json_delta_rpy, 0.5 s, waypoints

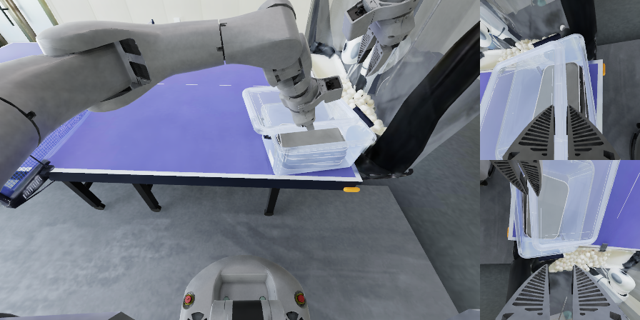R 618 -342 412, 42 -28 -86, 90 23 37, 43. L 571 -217 238, 43 -45 -79, -90 -13 -41, 22. Base. Head 0 49. Camera 49 25 650, 66 -1 -75, -1 -100 0

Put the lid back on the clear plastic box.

{"right": {"position": {"x": 0.1, "y": 0.1, "z": 0.2}, "rotation": {"roll": -0.1, "pitch": 0.1, "yaw": 0.0}}, "left": {"position": {"x": 0.1, "y": 0.1, "z": 0.1}, "grip": 0.00}, "base": {"forward": -25.0, "left": -3.3, "turn_left": 0.1}, "head": {"pan": 0.0, "tilt": -0.1}}
